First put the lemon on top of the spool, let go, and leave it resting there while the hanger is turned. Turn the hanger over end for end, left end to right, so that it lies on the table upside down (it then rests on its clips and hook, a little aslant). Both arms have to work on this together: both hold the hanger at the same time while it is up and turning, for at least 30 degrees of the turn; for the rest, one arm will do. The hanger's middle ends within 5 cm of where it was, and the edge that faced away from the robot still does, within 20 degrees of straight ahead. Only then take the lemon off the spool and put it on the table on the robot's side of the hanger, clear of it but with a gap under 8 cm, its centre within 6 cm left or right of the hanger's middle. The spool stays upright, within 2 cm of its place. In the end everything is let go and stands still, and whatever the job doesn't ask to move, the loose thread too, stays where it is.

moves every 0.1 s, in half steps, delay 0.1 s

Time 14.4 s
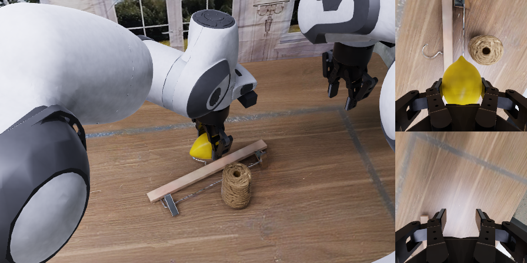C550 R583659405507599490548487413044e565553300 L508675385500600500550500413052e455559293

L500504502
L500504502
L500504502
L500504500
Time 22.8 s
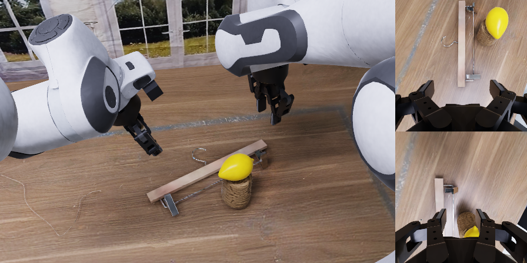C550 R541667401510599491548487413044e558553301 L475660379531593517550499413085e437551265

R402528498497502506500 L446476483515504476500
R419522501497502506500 L457480485512502481500
R413524500497502506500 L457478485513502479500
R411526500497502506500 L459478485513504479500
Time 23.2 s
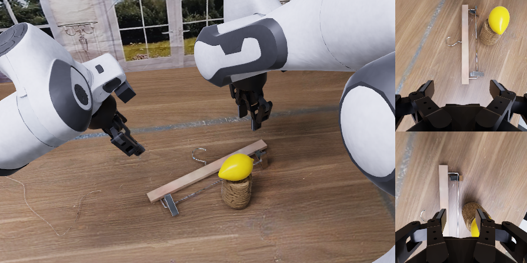C550 R530670400510599492548488413044e556554303 L467659379539590521550499413085e434551262

R399528500497504506500 L455476485515504476500
R417522500495502505500 L468478484512504481500
R414528498495502505500 L470478482510504481500
R412532498495502505500 L474474483511506479500
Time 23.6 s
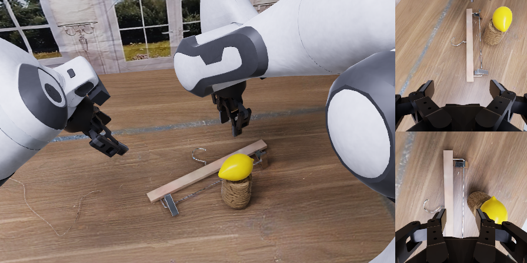C550 R520673398510599492548488413044e553554305 L459659379544586526550500413085e431551260

R402536494495502505500 L468472484511506477500
R420530497496502504500 L476474485511506479500
R420536495496502504500 L478474485510504483500
R426538495496504504500 L482474486510504485500
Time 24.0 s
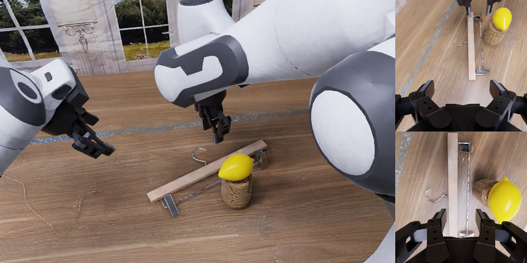C550 R510677396510599492548488413044e550556308 L453658379549583528550500413085e429551259

R430538496496504504500 L484474486508506485500
R434538496496502504500 L484476486508506485500
R440532499496502504500 L488476486508504485500
R453530503496502504500 L487474490508504487500
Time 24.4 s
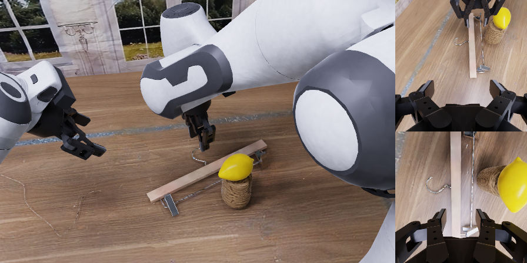C550 R502682394509599492548488413044e548557311 L449658378551581528549499413085e428552258

R463528504496502504500 L491472491507504489500
R471528505 L493472493507504489500
R473526505 L493472493509504489500
R473526505 L493472495509506489500
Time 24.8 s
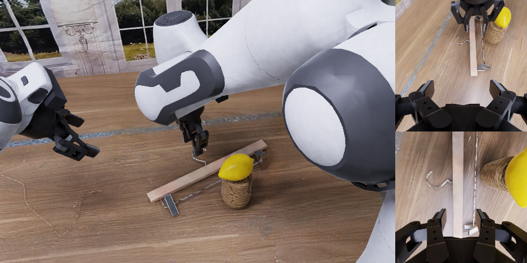C550 R499686393509599492548488413044e546559313 L446658378552580529550499413085e427552258

R473524505 L493472495507506489500
R473524503 L493472495507504491500
R475518505 L498470498507504491500
R477512505 L502472498507504491500
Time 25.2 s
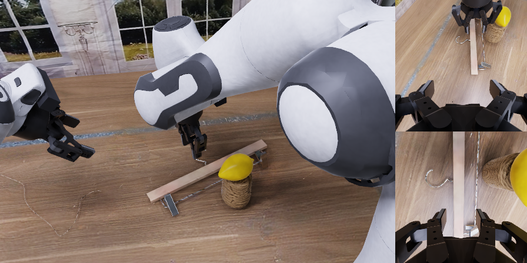C550 R498688393509599491548488413044e545559314 L444658377553580529550499413085e427552257

R479508506 L506472497507506491500
R479506506 L506472497507506491500
R479506506 L506472497507506491500
R481506504 L504472496507506491500
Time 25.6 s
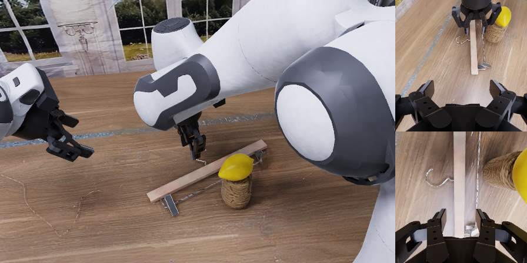C550 R497689394509599491548488413044e544560315 L444658377553580529550499413085e427552257

R488506503 L504474498507504493500
R496504502 L502482498505502495500
L502492498
R506498499 L504500498
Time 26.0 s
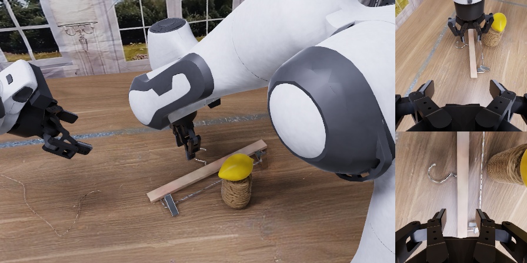C550 R495690394508599490547488413044e543561317 L444654377556577530548500412085e426552255

R506494497 L502506500
R504494496 L502508500
R502494496 L502508500
R500496496 L502508500
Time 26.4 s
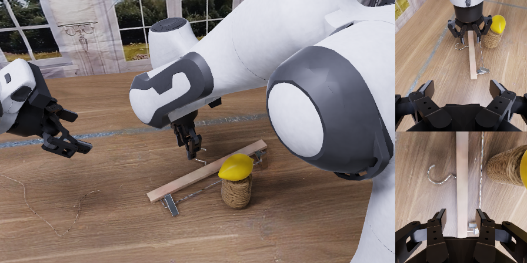C550 R495690394508599490547487413044e543561317 L444653377557576531548500412085e426552254

R500496496 L502508500
R502496496 L502508500
R502496498 L500506500
R502496498 L500506502
R502496498 L500504502
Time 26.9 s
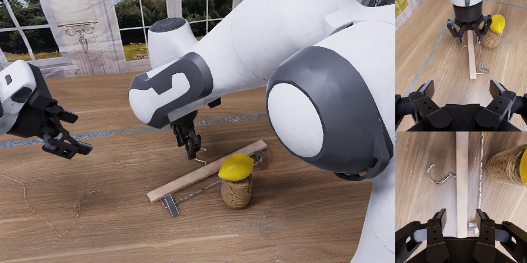C550 R495690394508599490547487413044e543561317 L444654377557576530548499412085e426552255

R502496498 L500504504
R502498498 L500504504
R502500498 L500504504
R502500496 L500504504
R502502496 L500502504
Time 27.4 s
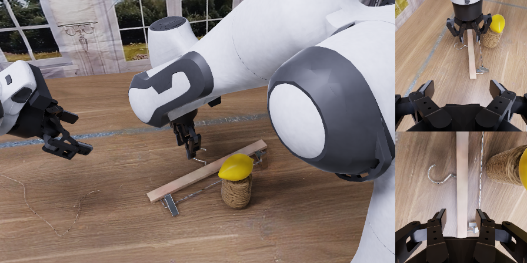C550 R495690394508599490547487413044e543561317 L444654376557576530548499412085e426552255

R502502496 L500502504
R502502498 L498500504
L498500504
L498498504
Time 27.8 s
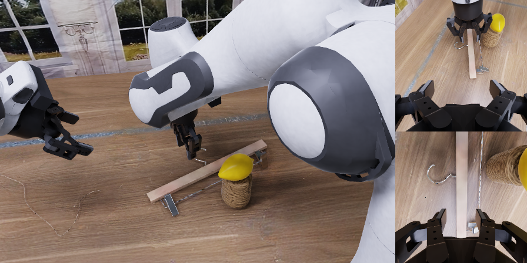C550 R495690394508599490547487413044e543561317 L444655377557577530547499412085e426552255

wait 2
R502520498
R504542496
R505570495
R505592495
